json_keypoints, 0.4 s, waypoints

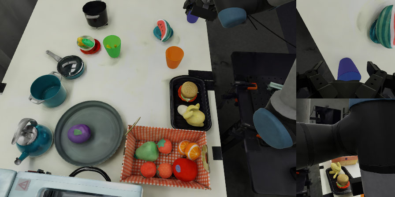R 324 -480 117, 7 -38 -92, 97 -20 15, 85. Camera 499 274 750, 2 -46 -89, -100 -7 1
{"arm": {"points": [315.9, -434.0, 228.0, 273.2, -469.8, 109.5, 374.6, -490.6, 125.5]}}

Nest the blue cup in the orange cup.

{"arm": {"points": [321.4, -476.9, 203.5, 269.1, -553.1, 110.7, 374.1, -553.2, 111.0]}}
